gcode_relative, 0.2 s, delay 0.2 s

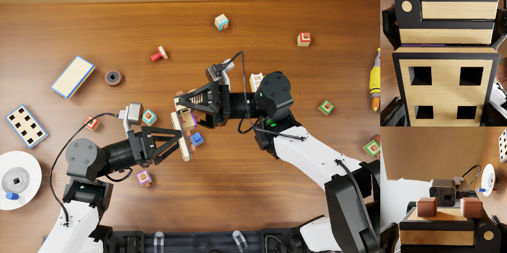R 285 37 257, -2 100 0, 6 0 -100, 85. L 217 57 252, 29 -96 3, -6 1 100, 63. Camera 33 30 903, 31 0 -95, -2 -100 0

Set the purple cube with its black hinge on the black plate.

T1 G91 G1 X-0.2 Y0.6 Z-0.4 A0.0 B0.0 C0.0 S85.6
T2 G91 G1 X0.0 Y0.0 Z0.0 A0.0 B0.0 C0.0 S52.4
